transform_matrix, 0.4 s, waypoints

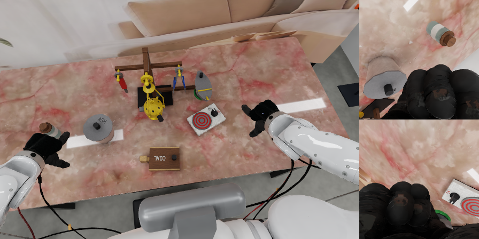R 356 -383 167, 0 -1 -100, -100 1 0, 88, tips -30 -92 205, -23 -207 202, 8 -122 130, 21 -121 123, 31 -118 111. L 358 377 169, -1 0 -100, 100 1 -1, 89, tips -47 89 190, -41 203 195, -1 122 125, 9 123 120, 18 125 100. Camera 78 -32 914, 40 -7 -91, -17 -99 0
right matrix: -0.006 -1.000 0.002 0.356 -1.000 0.006 -0.006 -0.383 0.006 -0.002 -1.000 0.167; gripper: 0.088; thumb: -0.030 -0.092 0.205; index: -0.023 -0.207 0.202; middle: 0.008 -0.122 0.130; ring: 0.021 -0.121 0.123; little: 0.031 -0.118 0.111
left matrix: -0.006 1.000 -0.006 0.358 1.000 0.006 0.003 0.377 0.003 -0.006 -1.000 0.169; gripper: 0.089; thumb: -0.047 0.089 0.190; index: -0.041 0.203 0.195; middle: -0.001 0.122 0.125; ring: 0.009 0.123 0.120; little: 0.018 0.125 0.100

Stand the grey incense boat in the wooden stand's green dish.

done
